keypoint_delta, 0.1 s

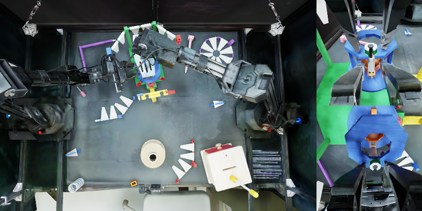R -57 703 220, -13 99 -3, 23 0 -97, 30. L -65 744 218, 96 15 22, 22 1 -98, 23. Camera 857, 2 100 9, 100 -2 0

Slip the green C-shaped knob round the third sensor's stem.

R501495500500499500500499500 L495499499501499495500500504
